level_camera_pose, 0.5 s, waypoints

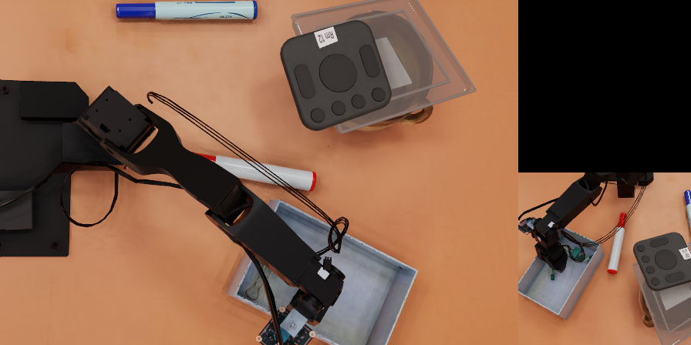R 189 675 -22, 15 98 -14, 54 4 84, 23. Camera 704, 20 97 13, 98 -20 0
R547669245515598486554504584023

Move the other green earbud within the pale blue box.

R547672244515598486554503584024
